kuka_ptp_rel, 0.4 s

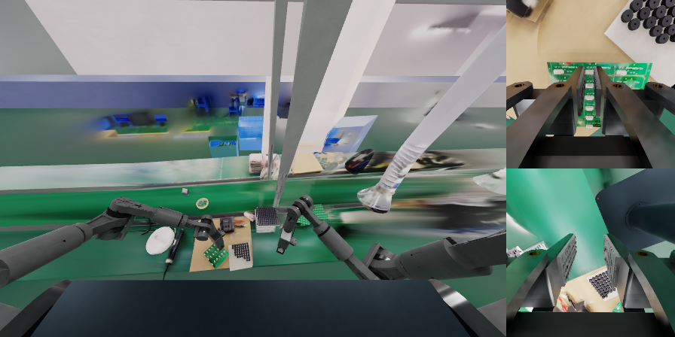R joints -81 105 66 -104 5 106 153, 313 -146 190, 0 0 -100, -92 39 0, 29. L joints 39 87 5 -72 -54 53 -48, 356 192 52, -1 -1 -100, -67 -75 2, 9. Torso joints 334. Base. Camera 57 0 956, 73 -1 -68, 0 -100 1

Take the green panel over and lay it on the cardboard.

R: PTP_REL {A1 -0.39, A2 0.45, A3 0.35, A4 -0.14, A5 -0.43, A6 0.04, A7 -0.38}
R: GRIP(30.4)
L: PTP_REL {A1 -0.93, A2 -0.98, A3 2.95, A4 0.56, A5 -1.73, A6 -3.06, A7 9.95}
L: GRIP(0.0)
